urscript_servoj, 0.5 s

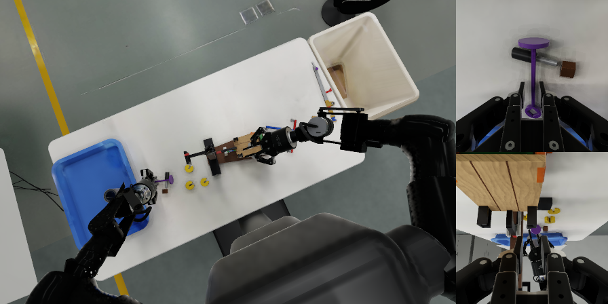R joints 49 -28 -9 70 52 11 -26, 302 -49 122, 6 79 -61, -100 7 0, 23. L joints -44 38 2 -74 -4 18 24, 325 327 17, 24 -4 -97, -96 17 -24, 25. Camera 235 51 926, 11 -4 -99, -33 -94 0
servoj([0.8498, -0.4836, -0.1618, 1.2149, 0.9125, 0.1935, -0.4512]) # right
rq_move(189) # right
servoj([-0.7644, 0.6655, 0.0411, -1.2920, -0.0640, 0.3192, 0.4188]) # left
rq_move(184) # left

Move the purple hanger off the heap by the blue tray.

rq_move(187) # right
servoj([-0.7719, 0.6711, 0.0465, -1.3098, -0.0665, 0.3258, 0.4227]) # left
rq_move(189) # left
